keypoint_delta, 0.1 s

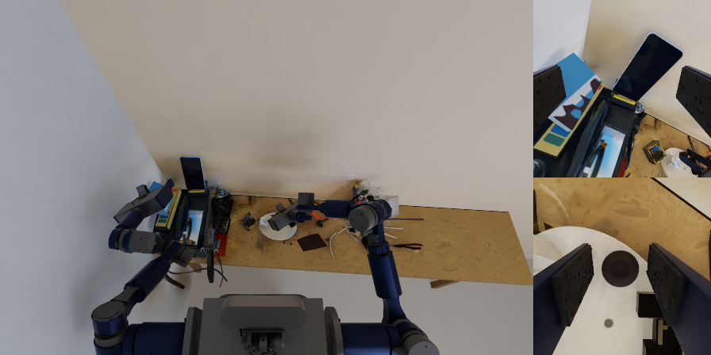R 68 1247 501, -27 88 39, 82 0 57, 41. L -356 911 460, 2 62 78, 89 -37 27, 86. Camera 1294, 1 87 49, 100 -1 0

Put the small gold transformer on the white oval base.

R500480501496500497503500502 L498501499500501501500501500
